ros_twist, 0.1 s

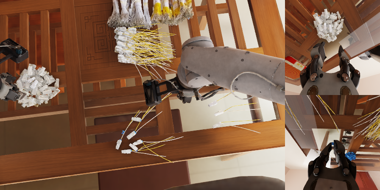R 461 -106 63, -1 8 -100, 100 4 0, 6. L 504 366 133, 16 -14 -98, -64 -76 0, 40. Camera 193 41 979, 29 -3 -96, -12 -99 0

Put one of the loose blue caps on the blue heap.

right_twist: {linear: {x: 0.080, y: -0.123, z: 0.000}, angular: {x: 0.09, y: -0.07, z: -0.66}}
right_gripper: {position: 0.000}
left_twist: {linear: {x: 0.000, y: 0.000, z: 0.000}, angular: {x: 0.00, y: 0.00, z: 0.00}}
left_gripper: {position: 0.040}
